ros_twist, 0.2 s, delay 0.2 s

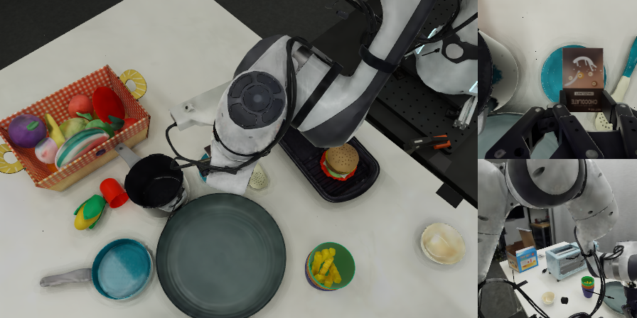R 558 -144 64, -5 -25 -97, -98 18 1, 44. Camera 764 124 756, -30 -34 -89, -76 65 1

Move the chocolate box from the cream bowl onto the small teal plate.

twist: {linear: {x: 0.004, y: -0.001, z: -0.029}, angular: {x: 0.00, y: 0.00, z: 0.00}}
gripper: {position: 0.045}
